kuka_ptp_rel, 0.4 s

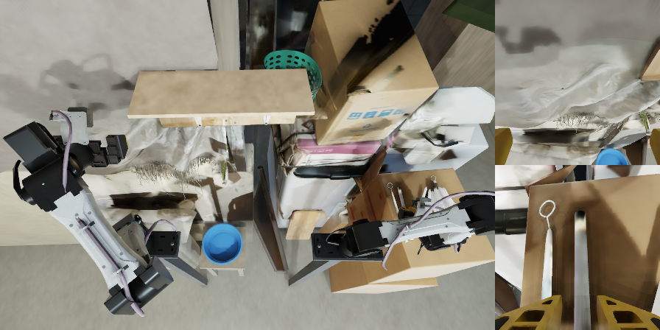R joints -82 154 61 14 -54 -76, 183 -625 398, 83 0 -56, -1 -100 -1, 23. L joints 42 40 65 -67 33 26, 190 361 877, 82 1 -57, 2 -100 1, 94. Camera -179 -14 1461, 46 1 -89, 2 -100 -1

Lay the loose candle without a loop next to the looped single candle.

R: PTP_REL {A1 0.17, A2 -15.83, A3 -6.15, A4 -11.10, A5 4.08, A6 -1.32}
R: GRIP(42.2)
